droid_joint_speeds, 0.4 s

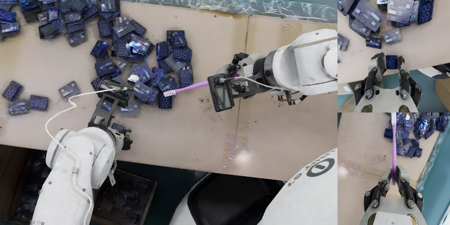R joints -87 -59 60 -122 -80 -30 62, 335 -85 94, 42 41 -81, 89 -35 28, 10. L joints 42 -44 -18 -93 39 -12 -49, 394 164 27, 19 -32 -93, -86 -52 0, 33. Camera 209 156 1009, 15 -11 -98, -59 -80 0

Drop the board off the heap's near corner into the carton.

[0.00, 0.00, 0.00, 0.00, 0.00, 0.00, 0.00, 1.00, 0.29, 0.06, -0.09, -0.77, 0.09, 1.17, 0.00, 1.00]
